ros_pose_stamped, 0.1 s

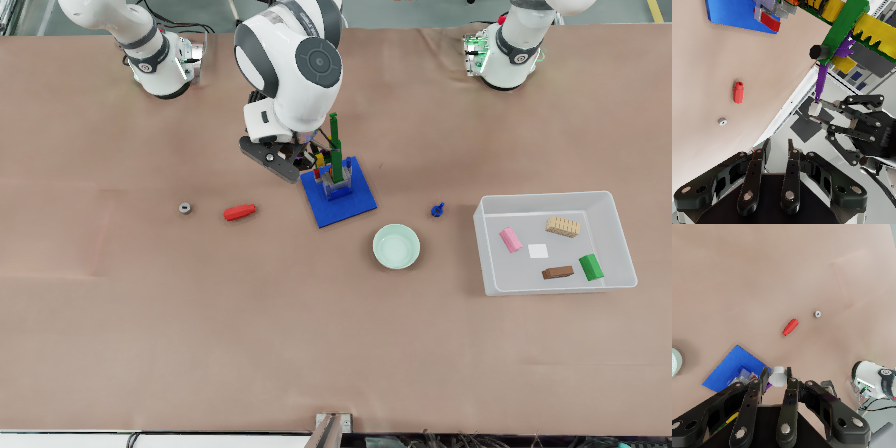R 437 -103 257, -9 -32 -94, -45 -83 32, 29. L 350 -168 253, 88 -34 -33, 47 57 67, 28. Camera 871 50 1022, -35 -4 -94, 0 100 -4
right_pose: {position: {x: 0.4374, y: -0.1029, z: 0.2566}, orientation: {x: 0.958, y: -0.234, z: -0.007, w: 0.167}}
right_gripper: {position: 0.0295}
left_pose: {position: {x: 0.3500, y: -0.1682, z: 0.2528}, orientation: {x: 0.445, y: 0.683, z: 0.121, w: 0.566}}
left_gripper: {position: 0.0281}

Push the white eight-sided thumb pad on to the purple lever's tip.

right_pose: {position: {x: 0.4365, y: -0.1000, z: 0.2552}, orientation: {x: 0.958, y: -0.234, z: -0.006, w: 0.167}}
right_gripper: {position: 0.0003}
left_pose: {position: {x: 0.3501, y: -0.1681, z: 0.2530}, orientation: {x: 0.445, y: 0.683, z: 0.121, w: 0.566}}
left_gripper: {position: 0.0283}
